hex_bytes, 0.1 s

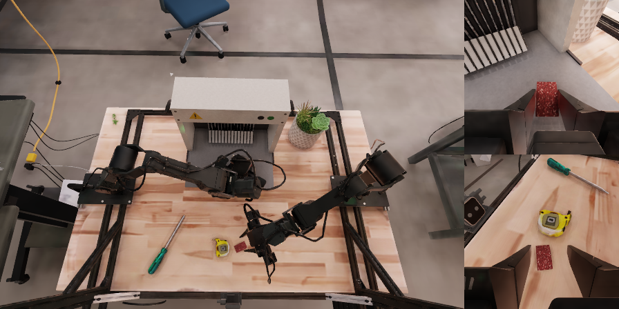R 51 865 55, -72 65 -24, -32 0 95, 42. L 59 813 314, 41 64 65, 85 0 -53, 26. Camera 932, 1 91 41, 100 -1 0

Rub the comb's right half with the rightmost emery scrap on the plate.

80080080080080080076C8737E386F8568077CAFFF
